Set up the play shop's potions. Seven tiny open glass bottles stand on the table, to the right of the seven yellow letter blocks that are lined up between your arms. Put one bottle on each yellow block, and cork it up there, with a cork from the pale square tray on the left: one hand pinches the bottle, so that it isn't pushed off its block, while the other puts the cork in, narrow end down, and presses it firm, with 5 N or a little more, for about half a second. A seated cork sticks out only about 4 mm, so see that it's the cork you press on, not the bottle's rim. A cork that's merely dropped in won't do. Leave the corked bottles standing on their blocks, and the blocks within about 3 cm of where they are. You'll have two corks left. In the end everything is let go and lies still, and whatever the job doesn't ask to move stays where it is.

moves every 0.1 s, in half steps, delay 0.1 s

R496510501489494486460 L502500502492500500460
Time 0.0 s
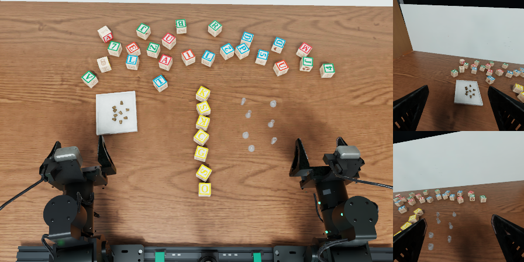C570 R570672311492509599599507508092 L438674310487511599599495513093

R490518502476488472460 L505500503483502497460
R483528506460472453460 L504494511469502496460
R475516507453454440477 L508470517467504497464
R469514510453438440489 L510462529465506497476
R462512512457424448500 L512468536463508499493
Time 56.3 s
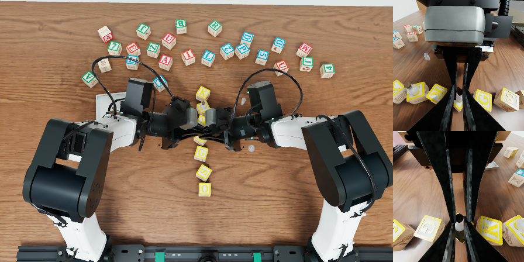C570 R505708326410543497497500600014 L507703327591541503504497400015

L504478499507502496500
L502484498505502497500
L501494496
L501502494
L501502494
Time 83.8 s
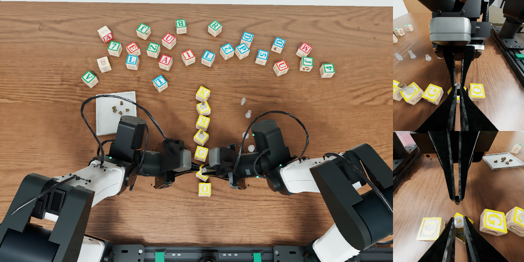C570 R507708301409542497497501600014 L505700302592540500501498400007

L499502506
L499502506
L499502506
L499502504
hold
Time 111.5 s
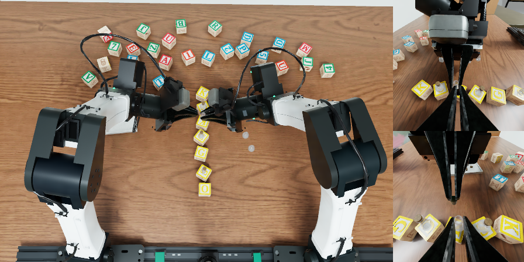C570 R506706338408540498497499600014 L503698337592540502503498400007

R502518489494500493500 L500506502
R500516490497500495500 L500506502
R499510494 L498506502
R499508494 L498504502
R501508496
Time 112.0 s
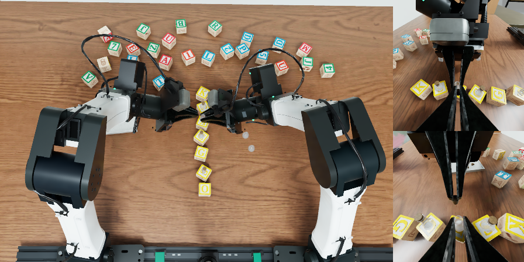C570 R506707337409542497497501600014 L504699337592540502503498400007

R503506495
R501504496
R501504496
R501504494
R501502494
R501502496
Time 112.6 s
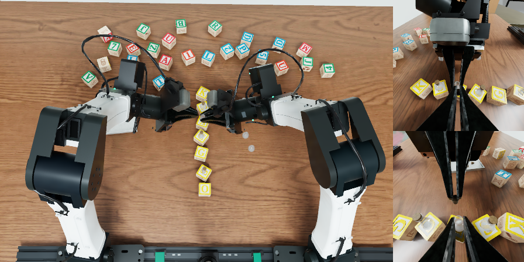C570 R506708337409542497497501600014 L503699337591541502503498400007

hold
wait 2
R500500498 L508500500
L515500501
L518500500
L518504496
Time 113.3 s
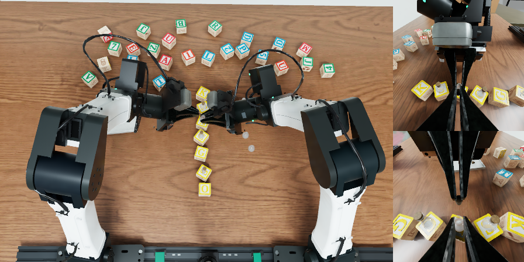C570 R506708337409542497497501600014 L505699338591540502503499400007

L518504496
L513506495
L511508494
L509508494
L507508493
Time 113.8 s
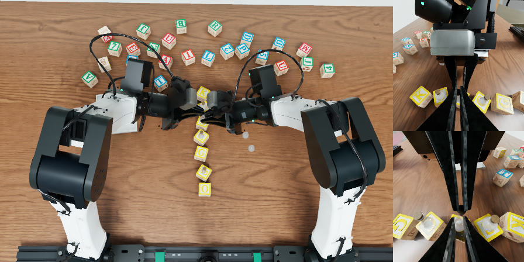C570 R506708337409542497497501600014 L508699338592540503503500400007

L503508493
L500508492
L501506494
L501506494
L501504494
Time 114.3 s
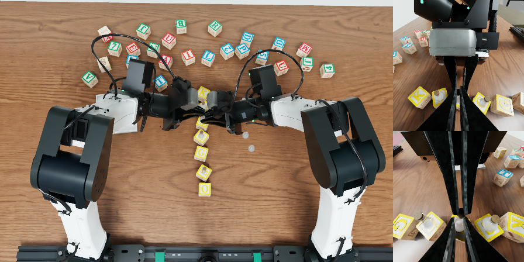C570 R506708337409542497497501600014 L508699338591540502504498400007

L501502496
hold
hold
hold
L502502500
L502506500
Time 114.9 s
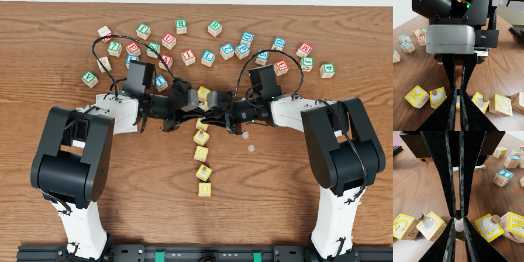C570 R506708337409542497497501600014 L508700337591541502504498400007

L502508498
L500510498496500501500
L500512498
L500512498494500501500
L500512498
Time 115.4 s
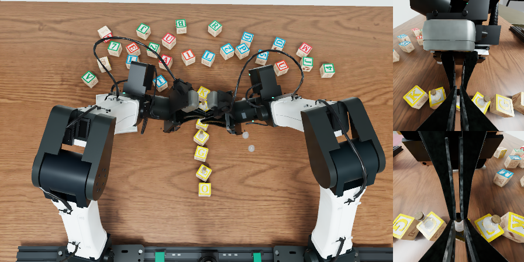C570 R506708337409542497497501600014 L508701337591541502503497400007

L500510498
L500506498
L500504500
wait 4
L500502500498500500508
R502498502 L500502500498500500508
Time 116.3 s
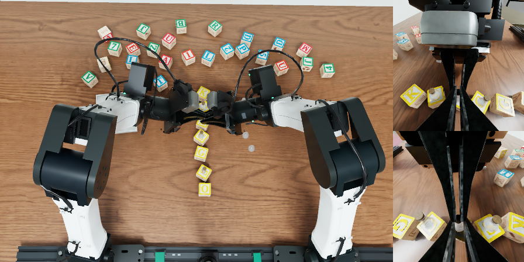C570 R506708336409542496496501600014 L508702337591541502504496400010

L500490502502500500500
L501478506506500499500
L504476507510500498500
L506476509514500497500
L506476509512500498500
L505478505510500498500
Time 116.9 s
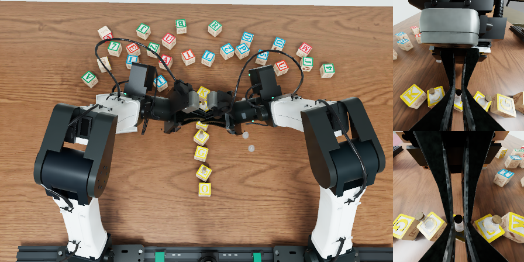C570 R506708336409542496497501600014 L509702337591541502503497400014

L503480504508500498500
L502480502508500498500
L502480502508500498500
L502480502508502498500
L502480502506500499500
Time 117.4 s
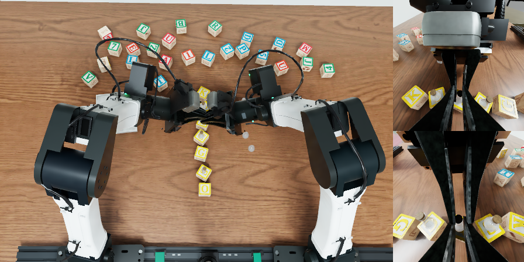C570 R506708336409542496497501600014 L509702338591540502504498400014

L500482502506500499500
L500484500
L498492500
hold
hold
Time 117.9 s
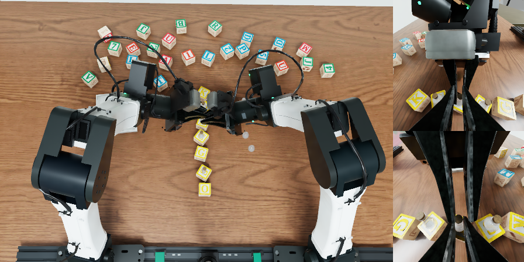C570 R506708336409542496496501600014 L509699338592540503503500400014

hold
L498504500500500500485
L498506500498500500485
L498512500
L500520498494500501500
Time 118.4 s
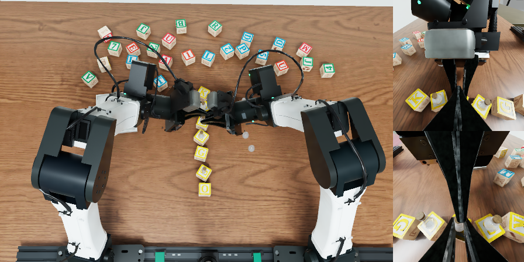C570 R506708336409542496496501600014 L509700337592540503503500400000

L499524496494500501500
L497530496492500502500
L496534493490500502500
L496540491488500502500
L494550489485500505500
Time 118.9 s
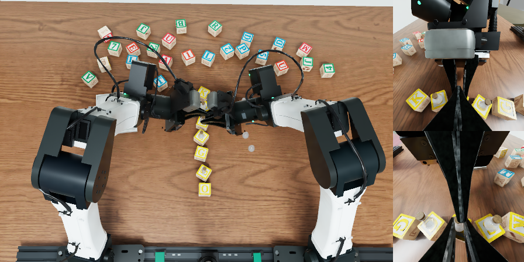C570 R506708336409542496496501600014 L509700337592540503503500400000

L492556489485498507500
L490560492486496511500
L486570493485494515500
L482580491484492520500
L480590490482490524500
L480590490482490524500
L476592493483488526500
L476592493483488526500
L476590493483488526500
L476590493483488526500
L476590493483490526500
L476590493483490526500
L476590493483490526500
L478588494485490526500
L478588494485488526500
L476588495483488526500
L476590493483488526500
L487558497489494515500
L496526499495498505500
L498498502502500500500
L501474506507502496500
L502464508510500498500
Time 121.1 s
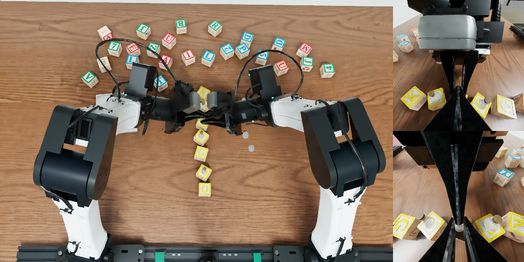C570 R506708336410543496497501600014 L509701337591540503503499400000

L502454510514500497500
L502450508516500497500
L502452508514500497500
R498496502502500500518 L483464506510500498500
R498492502502500502518 L464474503
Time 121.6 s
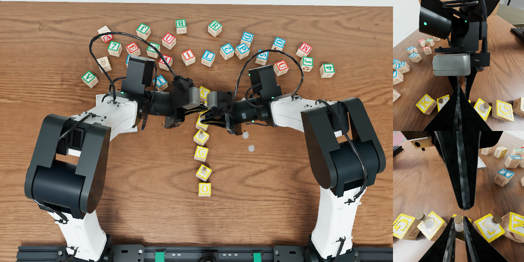C570 R506708336410543496497501600022 L510692338592538506503507400000

R497476505507500503510 L453486499498502500500
R497458507511500504500 L444484505500502498500
R497446505513500505500 L429480512501498506517
R498444500513500505500 L412480520502494512517
R499452494511500504500 L400492531506480531512
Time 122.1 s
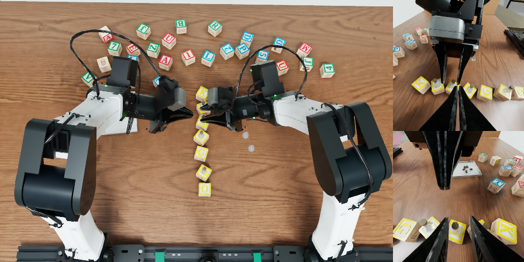C570 R506700338409541500497493600031 L497693333590544502507489401016

R502460489509500504500 L399504543512472549500
R518480488500500500500 L397518544505464562500
R534498489492500500500 L392530542494456569500
R562508493487500497500 L386540542482450571500
R583502506487500498500 L382540543476444572500
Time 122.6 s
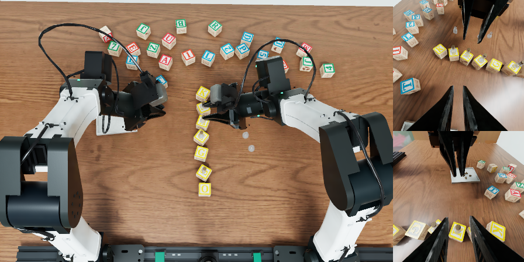C570 R510697335410543499498499600031 L479698338567572516529495404017

R595498527498508502506 L377536546474442571500
R599502545507514507506 L372534545469442570500
R607522552506526507500 L372538543463442569500
R610534559504534507500 L371550539458440566500
R597550556497536507500 L379550535459444559500
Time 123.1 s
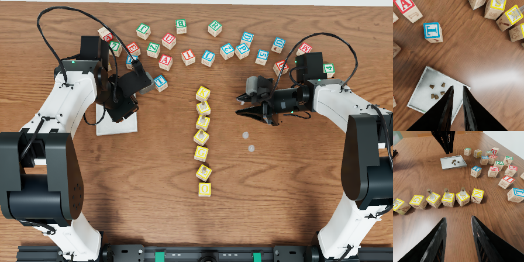C570 R534696346412544515514494599037 L459703343526596511559494420017

R584570540486536509500 L384544532462448555500
R538582517479526508500 L415540522475464540500
R502584502475516509500 L445538509489476525500
R482574491475508507500 L467536497495486513500
R475568487475504505500 L476538491495492507500
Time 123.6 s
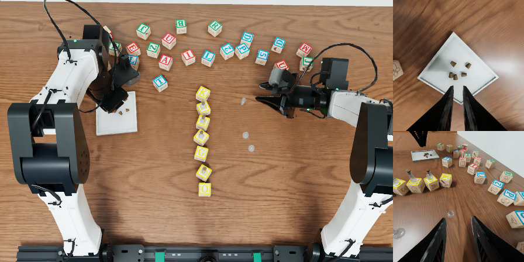C570 R544704355414541531530491595037 L447709346503600501575498434017

R474560483478502504500 L480540484493494506500
R478554482482502504500 L481534486491494506500
R486548480482502504500 L482526491493496506500
R492542479482502502500 L482522493493496504500
R494538479484500501500 L484522493493496504500
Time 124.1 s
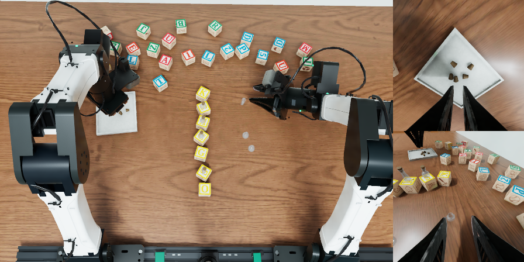C570 R541707355414541531531494595037 L446711345503600500575498434017

R494536481486500501500 L484522493493496504500
R492536481486500503500 L484522493493496504500
R492536481486500503500 L484522493493496504500
R492530483488500502500 L486522493495496503500
R496516489492500502500 L491516494
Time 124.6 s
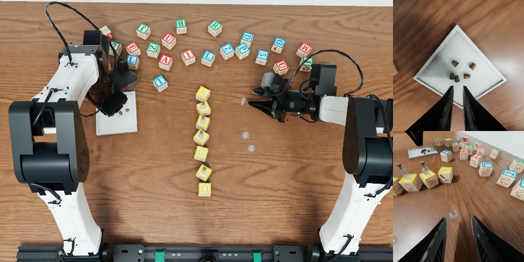C570 R540711353414542529532500595037 L445713344502600499576498435017

R499504496 L495508497
hold
hold
hold
hold
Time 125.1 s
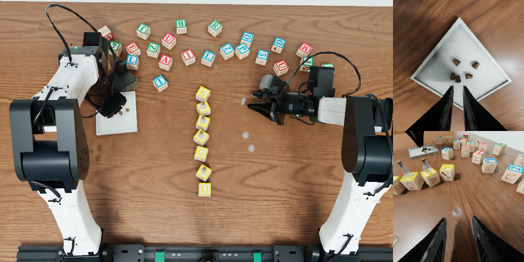C570 R540712353414543528532501595037 L444714344501600498577498436017

hold
L502504500498498500500
L502508502498494500500
L502512502
L503512504
L503510504
L502512500
L502508500
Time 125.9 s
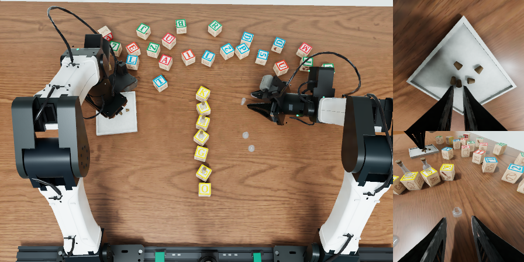C570 R540712353414543528532501595037 L444717344501600497579498438017

L502506500
hold
hold
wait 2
L502500502502502500490
L502500502502502500490
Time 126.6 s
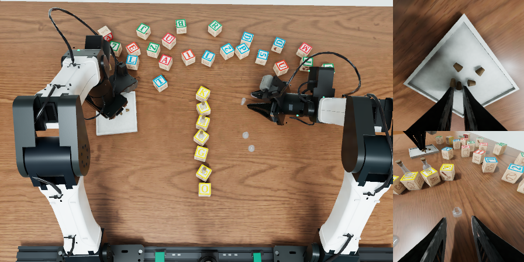C570 R540712353414543528532501595037 L444718344500600498579498438010

L504500497
L505500495
L505500497
L505500495
L505500495
L505500497
L504486501504502497500
L505470505508502498500
L505462505510502498500
L506456507512502500500
L505452503506472499500
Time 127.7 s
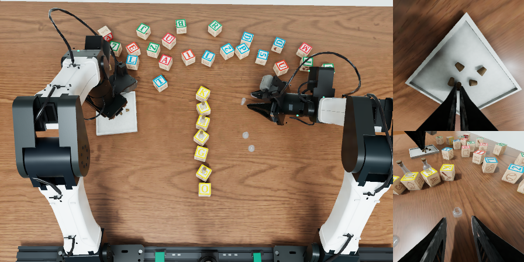C570 R540712353414542528532501595037 L444717344500600498579499438007

L504452499500442498500
L502456502502410498500
L502458520511388502500
L503460524513374503500
L502460522513366503500
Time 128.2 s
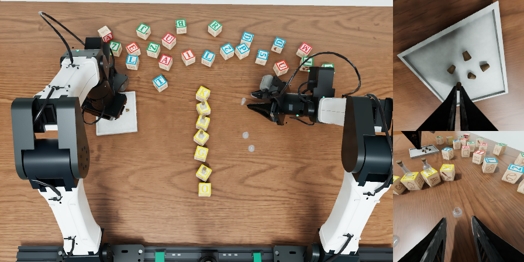C570 R540712353414542528532501595037 L443716340500600493599499483007

L502460520513364503500
L501460516513362503500
L501460514513362503500
L500460510513360502500
L501462506511360502500
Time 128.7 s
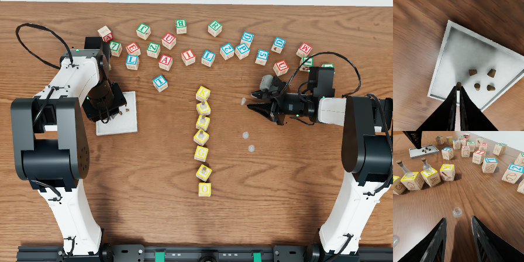C570 R540712353414542528532501595037 L444715339499600495579504561007

L500466502511360502500
L498468502509360502500
L499468504511360502500
L499474506511390502500
L498478509511420502500
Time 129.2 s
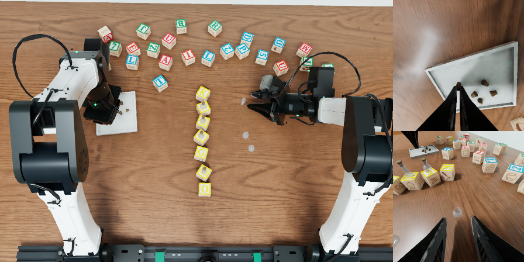C570 R540712353414542528532501595037 L444715337499600494510506599007

L498482511510452500500
L498486513510474500500
L498488511510486500500
L498490511508492498500
L498490509506496499500
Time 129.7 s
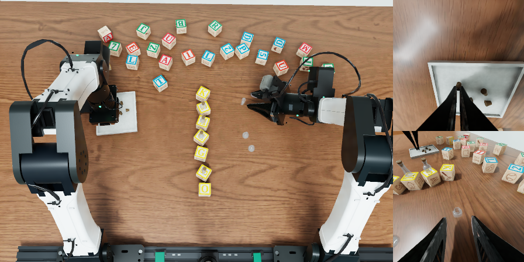C570 R540712353414542528532501595037 L445717337499600496491504599007

L498490511506498499500
L498494509506498499500
L497496507506498499500
L499496504
L499496504
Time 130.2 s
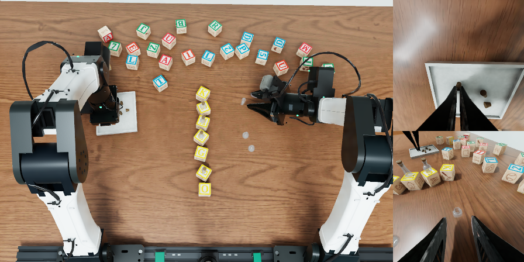C570 R540712353414542528532501595037 L445717338499600497490503599007

L499494504
L497494505
L499494504
L499494504
L497494505
L497494505
L499494504
L499494504
L497494505504498499510
L499494504504498499510
L499494504502498500506
L498494502
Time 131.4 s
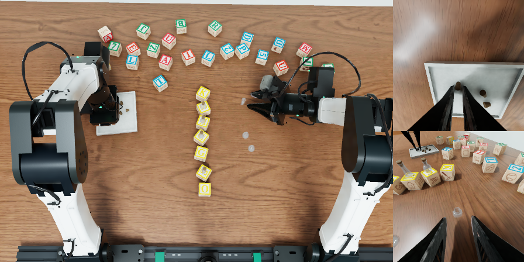C570 R540712353414542528532501595037 L445717338499600498490502599016

L498494502
L498494502
L498480509506500501500
L498466513511500502500
L498462513513500502500
L498458513515500501500
L499470506508540498500
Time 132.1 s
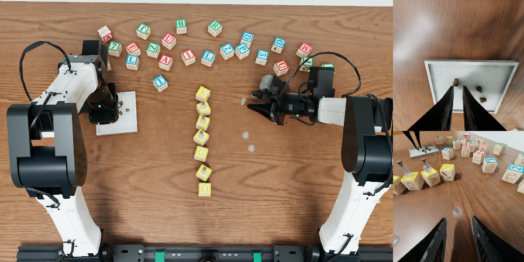C570 R540712353414542528532501595037 L444714339500600502489498599016

L500480502503580495500
L502486500501614494500
L505488503500632492500
L506488507498642492500
L505488515498646492500
